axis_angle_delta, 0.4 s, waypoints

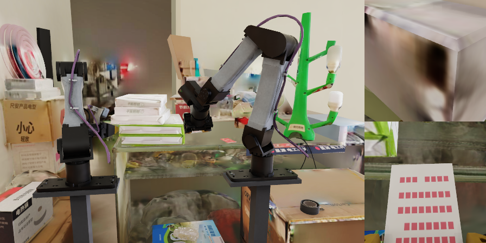R 301 -116 92, 79 -5 -62, -1 -100 6, 45. L 473 218 71, 53 -84 -8, -84 -53 3, 0. Camera -711 61 315, 98 -12 -18, -12 -99 0

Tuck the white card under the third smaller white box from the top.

right position: 1.3 10.6 4.0; rotation: 0.24 -0.75 -0.61 10.3; gripper: 4.2
left position: 0.0 0.0 0.9
